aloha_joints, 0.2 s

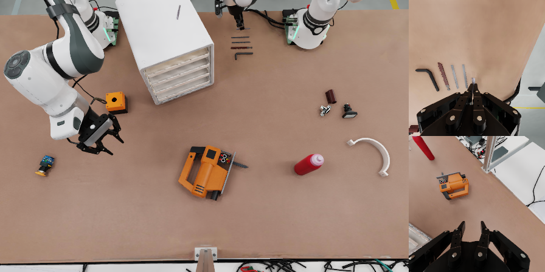R joints 4 12 15 -114 14 145 -44, 630 -281 257, 23 30 -93, 79 -61 0, 45. L joints -55 11 -42 -151 9 139 -15, -60 203 42, -1 34 -94, -100 -1 1, 6. Camera 868 15 1010, -34 -1 -94, 1 100 -1
[-0.962, 0.200, -0.737, -2.638, 0.151, 2.433, -0.264, 0.06, 0.064, 0.218, 0.264, -1.993, 0.245, 2.523, -0.775, 0.51]

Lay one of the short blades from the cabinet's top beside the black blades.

[-1.014, 0.316, -0.674, -2.578, 0.254, 2.450, -0.357, 0.00, 0.064, 0.218, 0.264, -1.993, 0.245, 2.523, -0.775, 0.50]
